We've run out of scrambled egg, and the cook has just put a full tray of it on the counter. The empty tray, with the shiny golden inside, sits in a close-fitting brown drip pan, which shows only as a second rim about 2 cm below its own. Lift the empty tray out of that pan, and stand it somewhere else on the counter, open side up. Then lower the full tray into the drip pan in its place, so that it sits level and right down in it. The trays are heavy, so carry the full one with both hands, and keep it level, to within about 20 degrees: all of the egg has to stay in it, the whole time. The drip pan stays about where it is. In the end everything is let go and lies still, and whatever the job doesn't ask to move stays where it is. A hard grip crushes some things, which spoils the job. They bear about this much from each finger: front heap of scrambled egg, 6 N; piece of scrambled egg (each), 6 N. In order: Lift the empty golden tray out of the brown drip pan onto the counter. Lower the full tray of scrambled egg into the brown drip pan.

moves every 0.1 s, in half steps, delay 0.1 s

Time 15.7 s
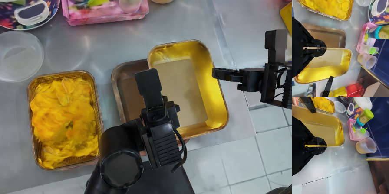C574 R581674313465584541594529520004e647623222 L535674290516585550593470521005e483641192

R527502500 L525502506
R531504501 L529504507
R531504501498502499496 L529504507e502500521
R531504501 L529504507e496498526
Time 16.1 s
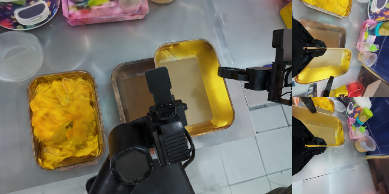C574 R587674314465584541594529520004e650620221 L541674291516585550593471520005e484641195

R531502501 L529502509
R530502503 L529502509
R525502501 L523502507500502500497
R525504501 L524504505e495498524
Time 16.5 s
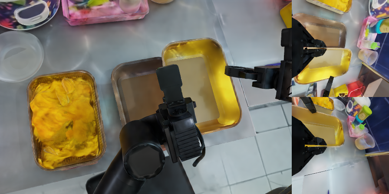C574 R592674315465584541594529519004e652618221 L546674293517585550594471519005e485641199

R527506500 L525504506e494496527
R529506501498502499496 L527504508
R531506501 L529504509499504502497
R533506502 L531504509
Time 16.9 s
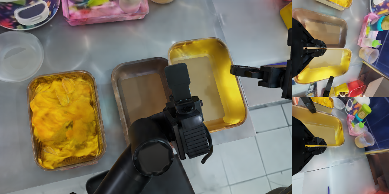C574 R597675316466584541594529518004e653616220 L551675294517585549594470519005e486640203

R532506504 L531504509
R531506501 L529506507e500496527
R525504501 L524504505e489494528
R523508499 L521506506
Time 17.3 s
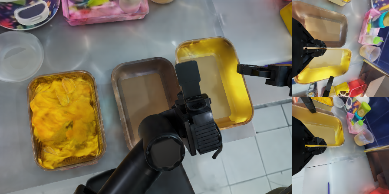C574 R603675317466584542594529518004e655615219 L557675295518585549594470518005e488640206

R525512499500502500496 L523510507
R529514501 L527514508
R529512501e511486497 L527512508500502500497e503494524
R529512502 L529512509e499494529
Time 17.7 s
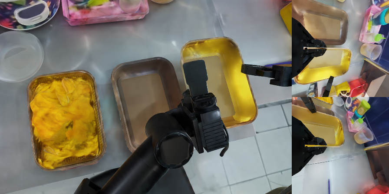C574 R607677318466584542594529517004e656613218 L561677296518585549594471518005e489640209

R529512501 L526512510
R529514501 L527512508
R523512501498502501496 L521508506501502502497
R519516500 L519514506e500494521
